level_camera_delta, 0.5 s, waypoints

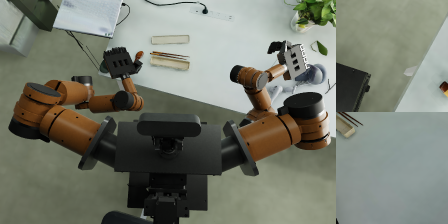R 529 1025 554, -42 78 47, -86 -51 7, 75, tips -95 -69 153, -121 -146 154, -96 -165 151, -38 -91 42, -19 -109 35. L -259 1172 563, -10 99 6, -84 -12 53, 84, tips -96 67 155, -126 153 153, -103 174 151, -37 90 42, -19 109 34. Camera 1248, -1 97 24, 100 1 0

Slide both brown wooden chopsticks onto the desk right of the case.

R495492507501500502499t500500500i500501500m500501500r500500499l500500499 L502497501501499500499t499501499i501499500m500499500r500500500l500500500
